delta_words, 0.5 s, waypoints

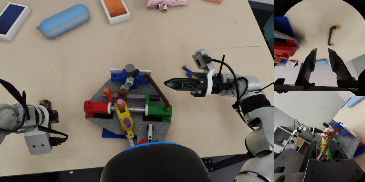R 84 517 293, -100 -3 1, -2 81 58, 28. L -240 586 229, -3 92 39, -99 2 -12, 32. Camera 696, 0 89 46, 100 0 0

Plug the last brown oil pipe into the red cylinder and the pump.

R left 2 up 13 near 7 tipaway 18 ccw 2 tipright 1 open 1 L left 36 down 62 near 1 tipnear 8 ccw 3 close 1
